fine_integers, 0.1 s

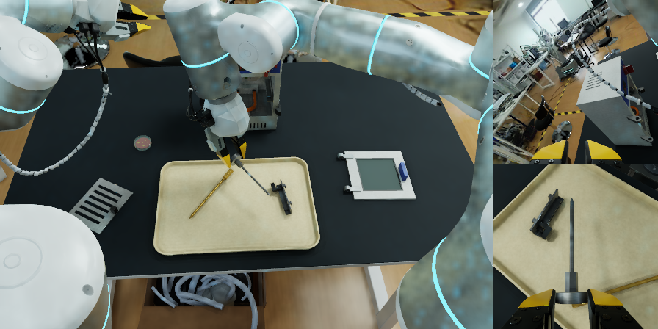R 708 27 77, -22 -26 -94, -62 78 -7, 32. L 871 214 347, 60 -63 -49, -77 -28 -57, 15. Camera 76 26 857, 62 -3 -79, -4 -100 1
70837,2657,7747,9195,-26823,2531,3211,87093,21394,34723,19246,-18557,15592,1547

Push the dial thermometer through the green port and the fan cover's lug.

70910,2324,7678,9101,-26823,2566,0,87088,21390,34717,19244,-18560,15589,1547
